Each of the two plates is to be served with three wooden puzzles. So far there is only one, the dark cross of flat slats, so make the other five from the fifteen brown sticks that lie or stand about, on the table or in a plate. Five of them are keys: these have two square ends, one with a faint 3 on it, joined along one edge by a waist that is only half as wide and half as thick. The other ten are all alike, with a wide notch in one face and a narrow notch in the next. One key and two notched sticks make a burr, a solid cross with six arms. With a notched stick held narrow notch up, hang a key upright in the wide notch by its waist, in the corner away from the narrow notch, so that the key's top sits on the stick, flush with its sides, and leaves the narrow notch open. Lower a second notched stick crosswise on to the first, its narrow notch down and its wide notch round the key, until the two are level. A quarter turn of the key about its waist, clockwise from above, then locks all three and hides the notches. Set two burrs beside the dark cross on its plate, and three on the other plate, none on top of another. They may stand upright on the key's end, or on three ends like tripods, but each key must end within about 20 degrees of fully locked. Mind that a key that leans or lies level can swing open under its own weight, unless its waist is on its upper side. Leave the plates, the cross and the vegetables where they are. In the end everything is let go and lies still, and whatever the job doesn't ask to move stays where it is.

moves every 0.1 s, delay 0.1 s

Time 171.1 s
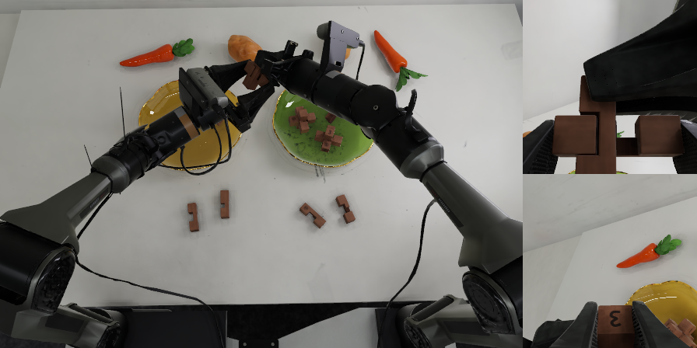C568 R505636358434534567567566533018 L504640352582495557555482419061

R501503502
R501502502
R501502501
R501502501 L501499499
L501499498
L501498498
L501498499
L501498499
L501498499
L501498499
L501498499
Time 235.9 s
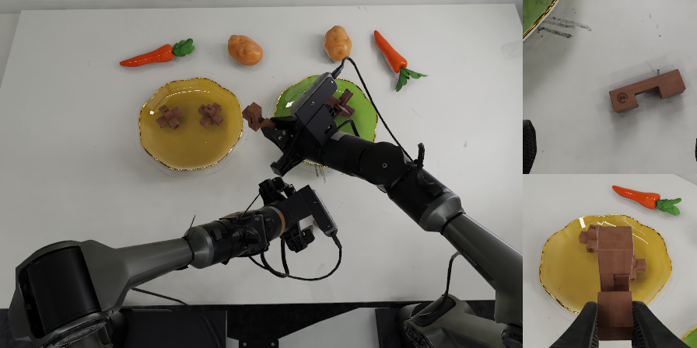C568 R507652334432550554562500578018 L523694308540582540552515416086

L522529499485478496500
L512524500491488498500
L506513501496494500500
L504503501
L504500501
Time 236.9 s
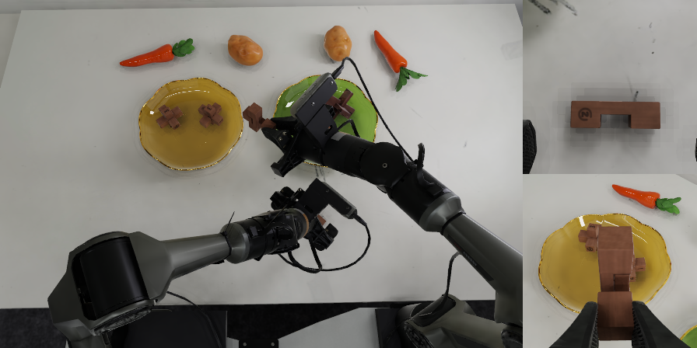C568 R507652334432550554562500578018 L530702307534587536572500431086

hold
hold
L501508503501501500493
L502516505502502500493
L503521507
L504523508
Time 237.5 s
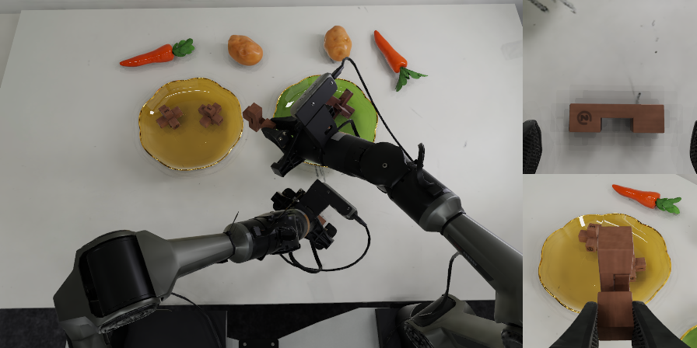C568 R507652334432550554562500578018 L531705308534587536572501430080

L503521507
L502518506
L502513505
L502508504
L502504503
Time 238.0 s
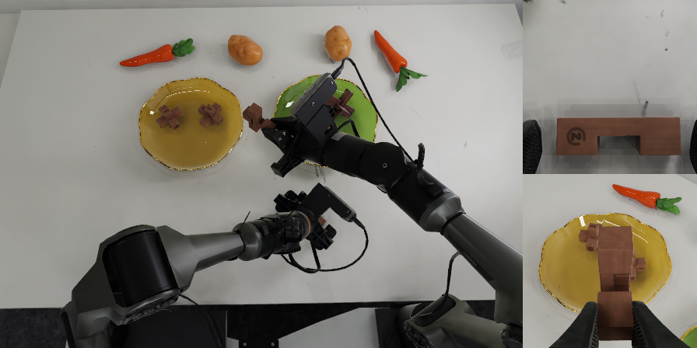C568 R507652333432550554562500579018 L532712309534587536571502430080

L501501503
L501500503500500499471
L501499503500500499471
L501499503500500499485
L501499502500501499491
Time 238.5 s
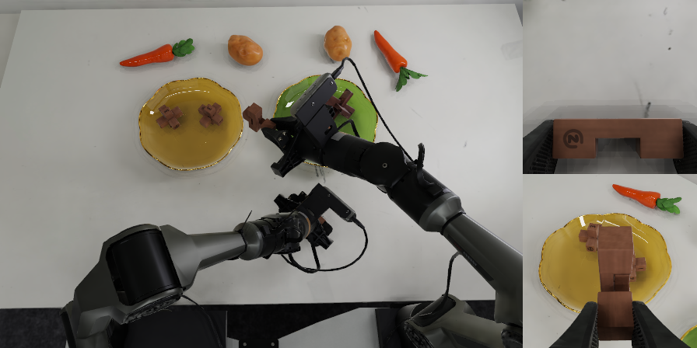C568 R507652333432550554562500579018 L532713310533587537571502430061

L501499501500501499491
L501499500500501499491
hold
hold
L499486498
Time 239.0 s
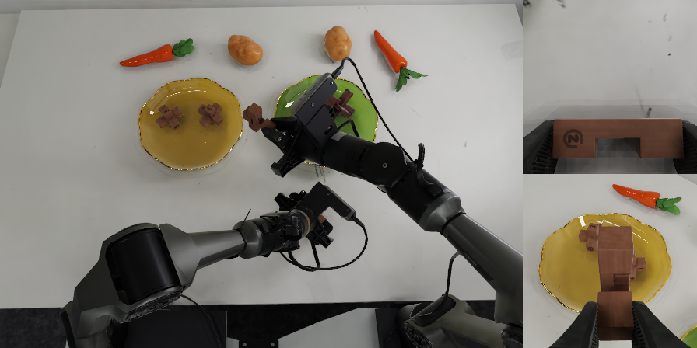C568 R507652333432550554562500579018 L532713310535586536571501429061

L498472496
L488451483502507502490
L480435472503514504490
L470433461505521505490
L463438454506526506490
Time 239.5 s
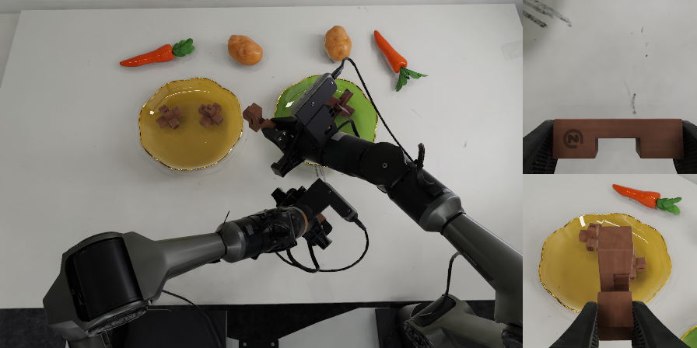C568 R507652333432550554562500579018 L529697306538586535564503423061

R499502496500499499490 L460441454508529504490
R498504492499497498490 L461440457511530502490
R496508485499494497490 L460438462514529498490
R494512478499491496490 L458438465515528496490
R494517470498488494490 L454448471517526493490
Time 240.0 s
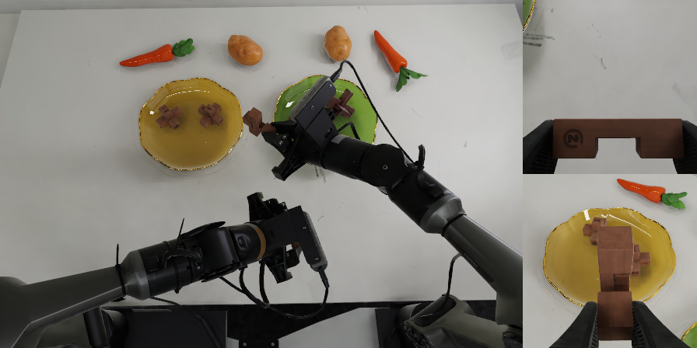C568 R507654331431552551560500580018 L515669290551580531530517406061

R493519463498485493490 L452456475518524492490
R494519460498484493490 L467490490514516495490
R495520459499483492490 L483518503508509498490
R497520459499482492490 L495523506503503500490
R499519458500482492490 L499512504
